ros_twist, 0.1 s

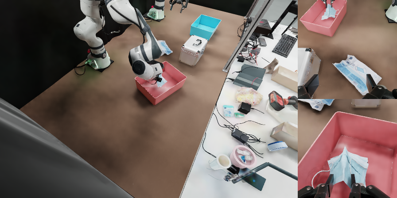R 542 -517 114, -2 62 -79, 100 2 -1, 35. L 395 52 336, 1 -62 -79, -100 -1 0, 88. Camera 859 -1158 865, -29 50 -82, 85 52 2

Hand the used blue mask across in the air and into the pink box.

right_twist: {linear: {x: -0.004, y: 0.001, z: -0.016}, angular: {x: 0.00, y: 0.00, z: 0.00}}
right_gripper: {position: 0.000}
left_twist: {linear: {x: 0.000, y: 0.000, z: 0.000}, angular: {x: 0.00, y: 0.00, z: 0.00}}
left_gripper: {position: 0.088}
